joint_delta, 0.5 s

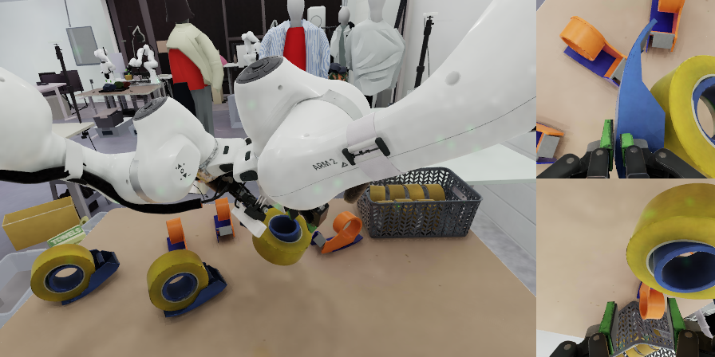R joints 45 -10 0 -126 -24 120 -74, 421 -94 208, 32 -19 -93, 71 69 11, 44. L joints -18 1 -17 -128 -19 162 37, 534 21 183, 39 -41 -83, -81 -57 -9, 5. Camera -93 -56 569, 89 5 -45, 2 -100 -7

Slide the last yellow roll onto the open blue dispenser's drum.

R466381615340302612949519 L517522491526337461662495
